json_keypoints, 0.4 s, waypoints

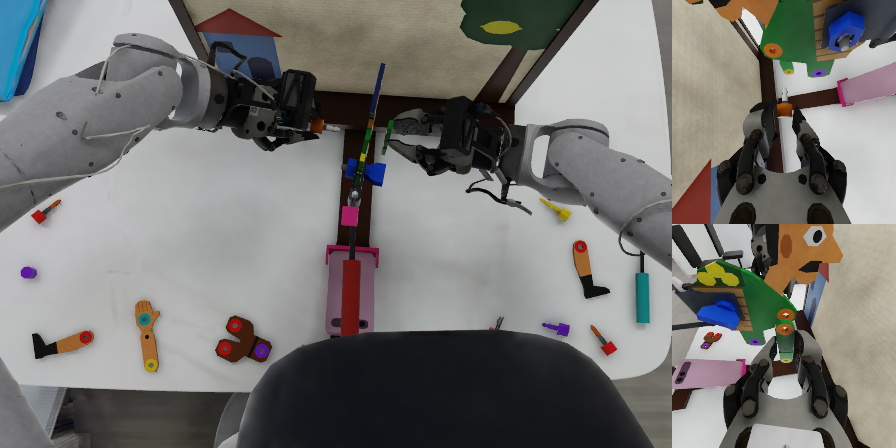R 464 -48 240, 20 96 -17, 98 -20 -1, 22. L 477 70 239, 2 -80 -61, -96 15 -23, 19. Camera 193 31 1072, 17 0 -99, 1 -100 0
{"right": {"points": [440.3, -163.9, 260.8, 443.5, -43.8, 240.1, 485.0, -52.4, 239.9]}, "left": {"points": [474.3, 165.6, 312.0, 457.6, 73.2, 234.7, 495.5, 67.2, 243.8]}}

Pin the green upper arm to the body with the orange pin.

{"right": {"points": [440.4, -163.7, 261.3, 454.6, -45.9, 240.3, 474.2, -50.0, 240.2]}, "left": {"points": [480.1, 147.6, 325.7, 471.0, 52.5, 252.3, 490.0, 48.9, 257.4]}}
